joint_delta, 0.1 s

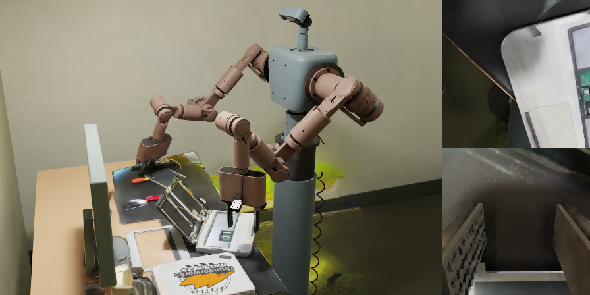R joints -47 90 68 -66 -13 102 80, 567 -349 27, 20 -43 -88, -92 -40 -1, 37. L joints -127 -106 84 -103 26 139 -28, 414 428 117, -3 2 -100, 68 -73 -4, 82. Camera 938 1679 873, -32 -88 -34, -94 34 0

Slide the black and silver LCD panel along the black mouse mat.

R495500497495499498503499
